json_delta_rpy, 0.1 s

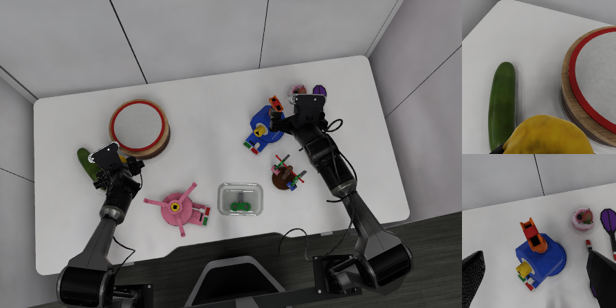R 425 -202 293, 71 9 -70, -6 -98 -19, 89. L 377 298 136, 47 26 -84, 36 -93 -9, 64. Camera 65 2 1257, 27 -3 -96, -13 -99 0

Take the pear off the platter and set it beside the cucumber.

{"right": {"grip": 0.90}, "left": {"position": {"x": -1.6, "y": -2.5, "z": -10.7}, "rotation": {"roll": -1.0, "pitch": -0.3, "yaw": -0.1}, "grip": 0.54}}
